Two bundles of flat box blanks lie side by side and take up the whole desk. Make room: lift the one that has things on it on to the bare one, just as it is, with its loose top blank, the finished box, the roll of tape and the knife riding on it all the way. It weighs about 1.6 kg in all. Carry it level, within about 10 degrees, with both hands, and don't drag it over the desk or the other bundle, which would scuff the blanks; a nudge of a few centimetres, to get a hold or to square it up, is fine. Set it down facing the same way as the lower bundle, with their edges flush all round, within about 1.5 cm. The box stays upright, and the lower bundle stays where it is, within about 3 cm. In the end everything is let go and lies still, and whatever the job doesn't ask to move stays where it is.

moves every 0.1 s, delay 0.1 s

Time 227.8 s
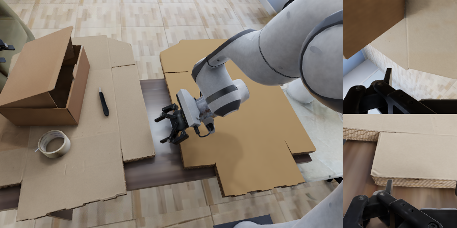C558 R506669335420555478473500596088e570529292 L350659417546559567428569489088e386579283

R499498502 L499500502
hold
hold
hold
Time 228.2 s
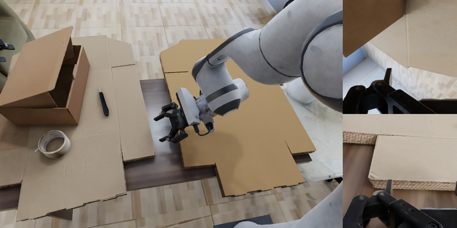C558 R506668336419555478474500597088e570529293 L350659417546558567428569490088e386580283

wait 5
R500502499499500499500 L504501502
R499504498 L507502504
R498507497497500499500 L511504507
R497509497497500499500 L514507509
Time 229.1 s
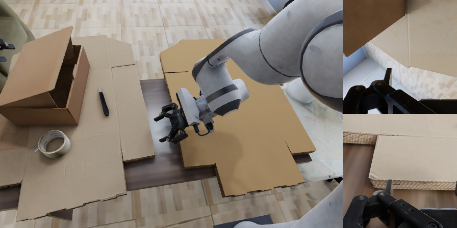C558 R506669336419554478474501597088e570530293 L351659418546557568428569490088e386580283

R497510497496500499500 L513509507
R498510498496500498500 L510510505
R498510499496500498500 L507510503
R498509499496500498500 L505510501
